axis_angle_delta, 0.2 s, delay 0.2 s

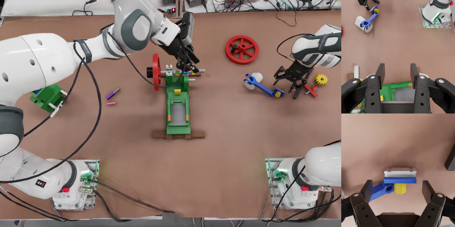R 432 -536 45, -31 22 -92, -55 -83 -1, 78. L 382 -51 360, -22 -64 -74, -98 12 18, 43. Camera -47 30 1042, 33 2 -94, -1 -100 -3

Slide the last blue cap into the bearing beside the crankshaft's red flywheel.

right position: 0.0 -0.1 0.2; rotation: -0.50 0.04 0.87 0.6; gripper: 7.8
left position: 0.2 -0.1 0.0; rotation: -0.53 0.83 0.16 0.2; gripper: 4.3
